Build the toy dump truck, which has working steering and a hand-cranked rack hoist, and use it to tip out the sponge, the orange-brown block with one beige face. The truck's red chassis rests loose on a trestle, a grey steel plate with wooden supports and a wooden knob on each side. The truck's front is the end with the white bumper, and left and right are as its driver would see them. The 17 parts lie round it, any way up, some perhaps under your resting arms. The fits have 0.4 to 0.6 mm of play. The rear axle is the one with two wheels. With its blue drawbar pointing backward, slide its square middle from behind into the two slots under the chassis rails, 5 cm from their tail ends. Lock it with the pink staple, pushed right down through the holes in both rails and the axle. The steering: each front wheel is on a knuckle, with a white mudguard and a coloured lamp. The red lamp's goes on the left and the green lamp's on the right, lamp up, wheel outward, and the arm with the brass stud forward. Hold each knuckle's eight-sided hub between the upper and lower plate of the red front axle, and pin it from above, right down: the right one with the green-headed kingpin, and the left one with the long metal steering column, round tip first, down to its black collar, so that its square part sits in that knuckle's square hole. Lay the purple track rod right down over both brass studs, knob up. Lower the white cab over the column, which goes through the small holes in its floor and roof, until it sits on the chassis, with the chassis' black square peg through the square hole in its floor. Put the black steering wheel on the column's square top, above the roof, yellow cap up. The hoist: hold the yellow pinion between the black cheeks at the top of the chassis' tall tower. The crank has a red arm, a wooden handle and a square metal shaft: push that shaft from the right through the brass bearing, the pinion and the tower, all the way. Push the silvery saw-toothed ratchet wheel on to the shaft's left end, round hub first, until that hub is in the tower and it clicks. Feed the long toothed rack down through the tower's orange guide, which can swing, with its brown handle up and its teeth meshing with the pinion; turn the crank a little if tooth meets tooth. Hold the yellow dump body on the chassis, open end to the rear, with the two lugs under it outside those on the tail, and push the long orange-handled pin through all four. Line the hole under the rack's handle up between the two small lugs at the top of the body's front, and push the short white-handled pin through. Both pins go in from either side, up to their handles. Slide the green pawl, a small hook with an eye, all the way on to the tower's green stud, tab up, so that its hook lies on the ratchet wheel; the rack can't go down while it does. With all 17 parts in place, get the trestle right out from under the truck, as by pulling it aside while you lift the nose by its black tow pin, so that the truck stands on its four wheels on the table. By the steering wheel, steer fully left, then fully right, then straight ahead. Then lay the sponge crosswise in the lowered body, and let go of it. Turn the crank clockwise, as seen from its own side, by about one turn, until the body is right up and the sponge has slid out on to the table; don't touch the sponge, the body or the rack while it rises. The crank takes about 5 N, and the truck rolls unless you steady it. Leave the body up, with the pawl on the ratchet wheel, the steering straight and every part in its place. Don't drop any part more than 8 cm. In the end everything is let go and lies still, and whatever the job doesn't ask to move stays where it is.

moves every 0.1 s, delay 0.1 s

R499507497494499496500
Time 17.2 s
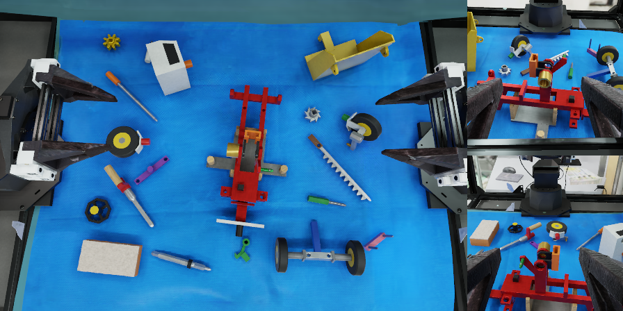C576 R550595282400504497497499600063 L460599285600503500501496400063

R498514493487498491500
R497518491484498488500
R496519491483499487500
R495516491483500487500
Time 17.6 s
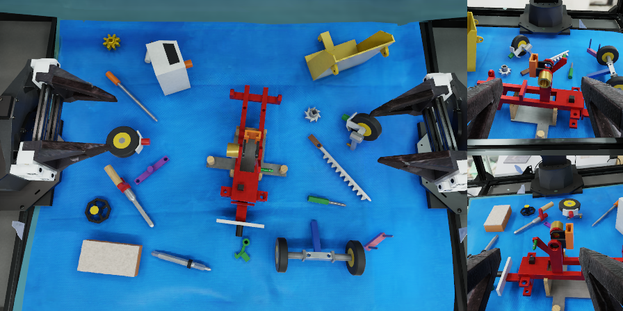C576 R550600281401515494496514599063 L460599285600503500501496400063

R495514491483500487500
R495513491484500487500
R495513491484501487500
R495513491484502486500
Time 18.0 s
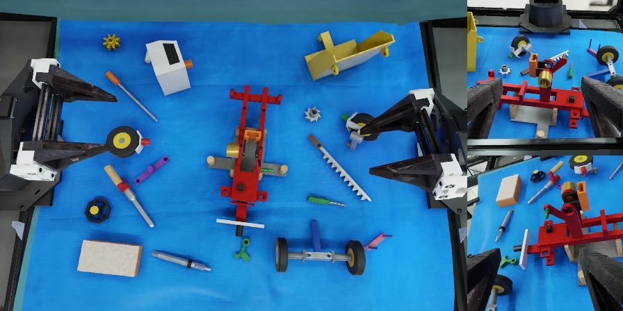C576 R549607278405530491502535594063 L460599285600503500501496400063

R494512491484502486500
R494512491485503486500
R494512491486504486500
R495512491487504486500
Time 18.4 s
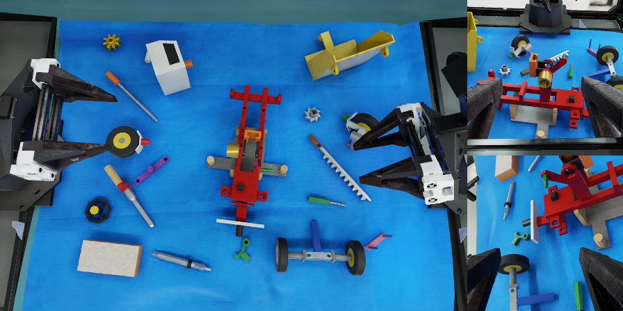C576 R547613275412546487514552584063 L460599285600503500501496400063

R495512492488504486500
R495512492488504486500
R495512492487505485500
R495511492487506485500
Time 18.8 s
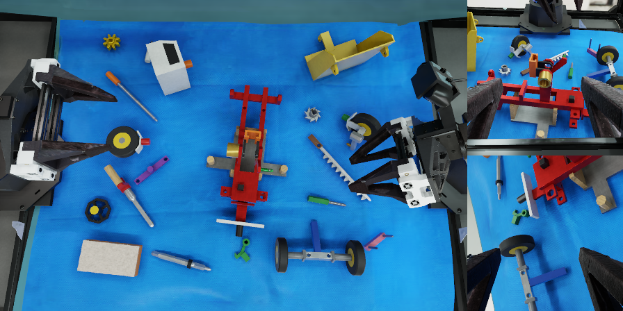C576 R546620273422560483531561573063 L460599285600503500501496400063

R494511493488507485500
R494511494489508485500
R494511494489508485500
R494510493489507486500
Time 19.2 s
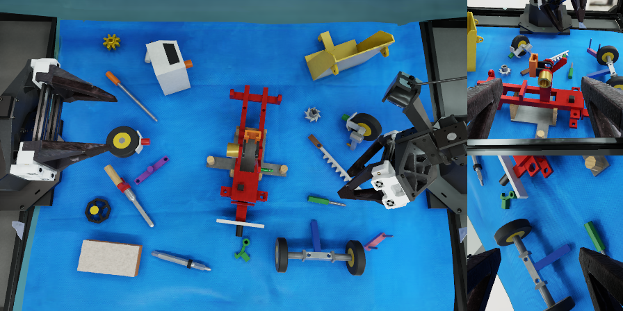C576 R545626271434573480551563559063 L460599285600503500501496400063

R495511493490507485500
R494511494490509485500
R494511494490509485500
R495511495490509485500
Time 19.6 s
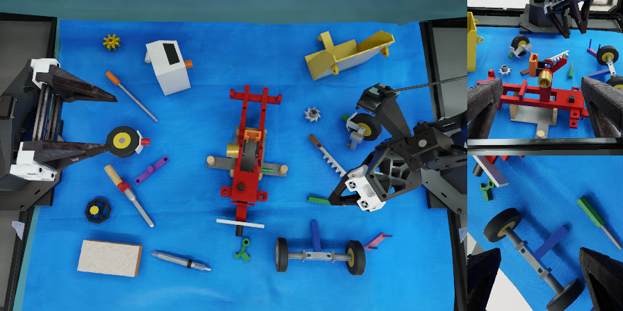C576 R544632268448582476569557545063 L460599285600503500501496400063

R495510495491510484500
R494510495491510484500
R494510495492509485500
R494510495492510485500
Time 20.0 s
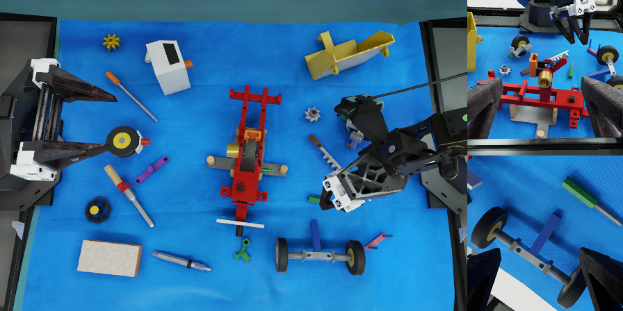C576 R544638265464589471585544530063 L460599285600503500501496400063

R495510495492511484500
R494510495492511484500
R494510495492510484500
R495510495493510484500
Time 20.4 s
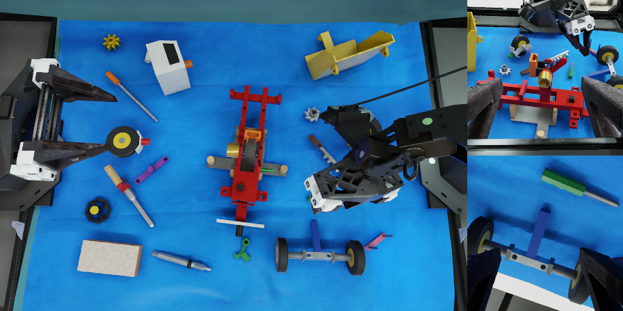C576 R543644263480592467595526514063 L460599285600503500501496400063

R495510496493510484500
R495504497496507490500
R495502498497505493500
R496502498497505494500
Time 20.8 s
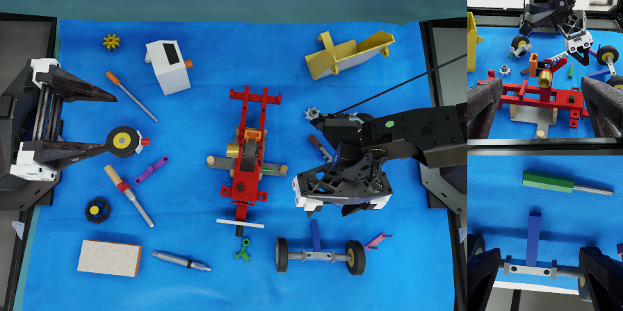C576 R542649262493592462600509503063 L460599285600503500501496400063

R497503498497504494500
R496502498497504495500
R496499499498503497500
R496499499
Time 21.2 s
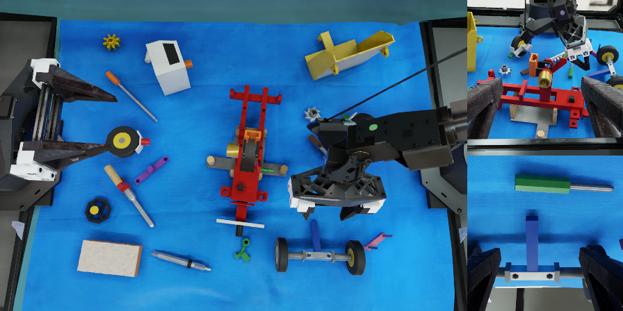C576 R542652260499592460600500498063 L460599285600503500501496400063

R497500499
R497500498
R498498499
R499497500
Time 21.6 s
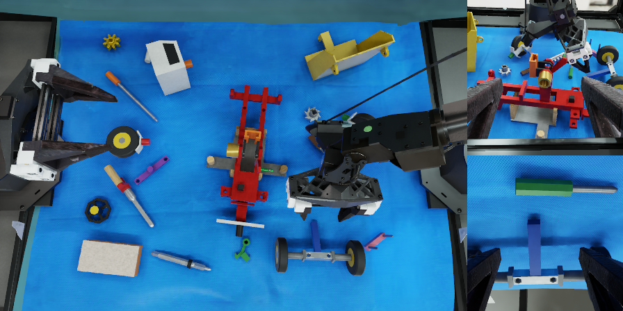C576 R542654260499591460600499497063 L460599285600503500501496400063

R499496499
R500496499
R500496499
R499496499
R500496499
R499496499
R499497500
R499497500
R499498500
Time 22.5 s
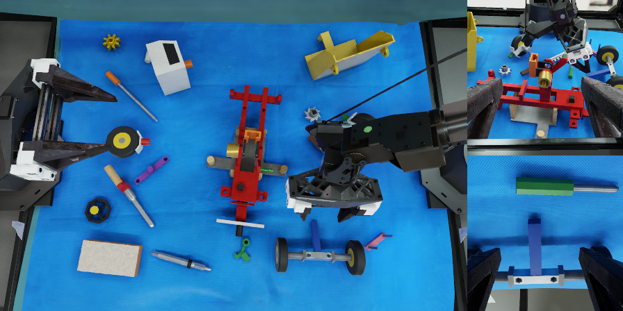C576 R542653260499591459600500497063 L460599285600503500501496400063

hold
hold
hold
R498508497501500501461
R497515495501500501461
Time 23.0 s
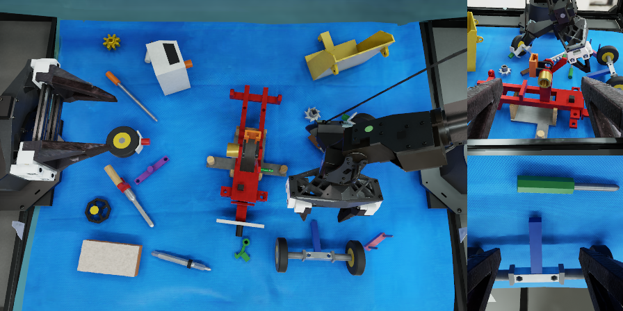C576 R541653260498591459600500497056 L460599285600503500501496400063

R498519495501500501475
R500517497500500499494
R503516497
R505516497
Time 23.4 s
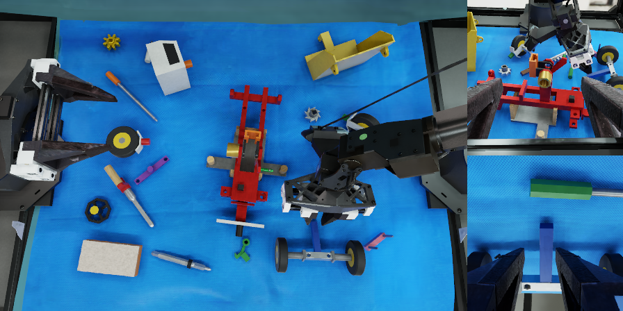C576 R539656258495591460600503496025 L460599285600503500501496400063

R505516496
R505515497
R506514497
R506514497
